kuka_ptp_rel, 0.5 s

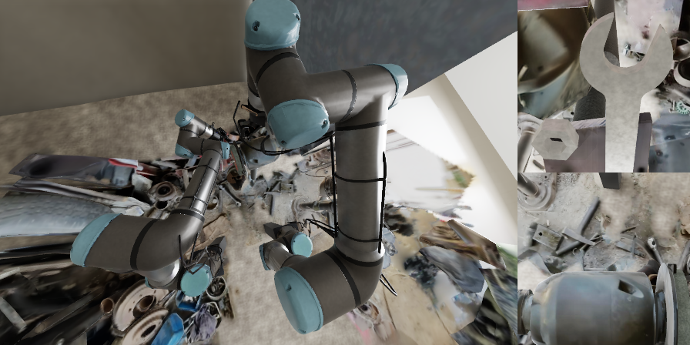R joints 94 -86 55 -60 -96 -4, 463 -116 696, 1 -10 -100, -13 99 -10, 87. L joints 69 -62 88 -124 -124 77, 625 -12 323, -11 -55 -83, 98 -18 -1, 59. Camera 232 10 1135, 22 -18 -96, -25 -96 12

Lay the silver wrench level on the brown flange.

R: GRIP(87.6)
L: PTP_REL {A1 0.09, A2 -0.13, A3 -0.10, A4 0.19, A5 -0.17, A6 0.10}
L: GRIP(8.1)
